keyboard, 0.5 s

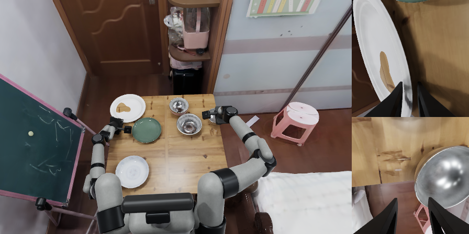R 244 1047 678, -2 99 17, -5 -17 98, 36. L -351 1132 732, 24 61 75, -18 79 -59, 17. Camera 1148, -1 83 56, 100 1 0

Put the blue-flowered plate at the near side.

R> x1 L> a1 r43 s87 k3 e5 j2 z6
